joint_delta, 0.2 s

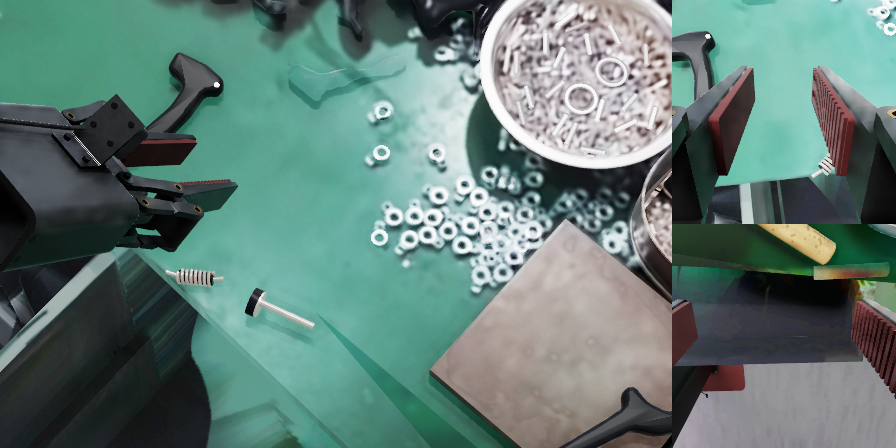R joints -70 60 125 -111 44 142 16, 443 -436 139, 1 -1 -100, 0 -100 1, 86. L joints 25 70 -17 -100 -30 86 -93, 530 119 66, 58 -8 -81, -14 -99 0, 35. Camera 342 -182 849, 27 24 -93, 66 -75 -1

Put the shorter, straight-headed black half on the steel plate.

R497501501497501501501500 L519468493481506490504502
